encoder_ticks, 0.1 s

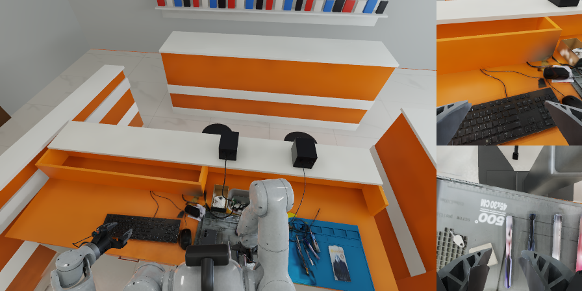R joints -130 90 99 -143 8 -5 5, 179 -165 73, -12 0 -99, 0 100 0, 34. L joints 140 -61 -166 -128 -29 45 -69, 255 408 252, 75 -31 -58, -38 -93 1, 79. Camera -102 -41 1229, 65 0 -76, -2 -100 -2
564,3067,3176,423,2139,1996,2100,34,3639,1354,154,590,1714,2561,1263,79

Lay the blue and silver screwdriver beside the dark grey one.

581,3065,3177,416,2139,1992,2101,34,3639,1354,154,590,1714,2561,1263,79
